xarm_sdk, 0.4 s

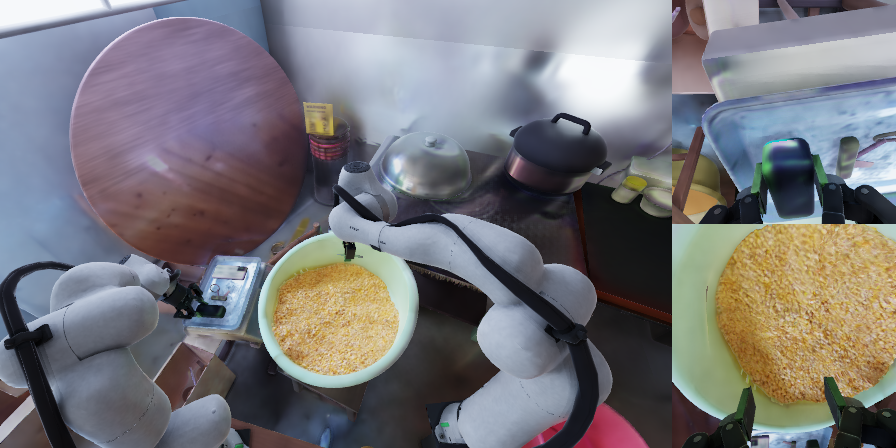R 479 -63 760, 0 8 -100, -100 1 0, 68. L 449 513 504, -4 -39 -92, 98 -19 4, 45. Camera -107 -1 1517, 69 -3 -73, -8 -100 -3
right.set_servo_cartesian([479.4, -62.5, 760.2, 179.8, 4.6, -90.7])
right.set_gripper_position(661)
left.set_servo_cartesian([449.4, 513.3, 504.1, 177.4, 22.7, 77.7])
left.set_gripper_position(434)

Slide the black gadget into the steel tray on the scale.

right.set_servo_cartesian([479.4, -62.5, 760.3, 179.8, 4.7, -90.8])
right.set_gripper_position(654)
left.set_servo_cartesian([450.0, 513.2, 497.3, 177.1, 22.7, 77.6])
left.set_gripper_position(570)
